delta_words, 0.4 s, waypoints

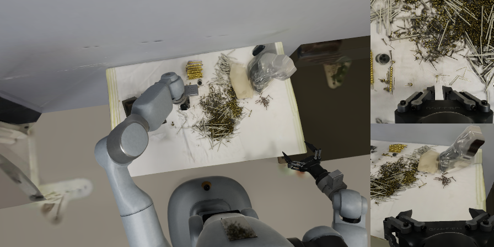R 453 1081 78, -32 62 71, 91 1 41, 102. L 19 1193 282, 25 97 2, 7 0 -100, 15. Camera 1230, 0 99 16, 100 0 0

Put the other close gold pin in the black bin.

L right 16 down 27 away 3 cw 3 tipright 1 open 1
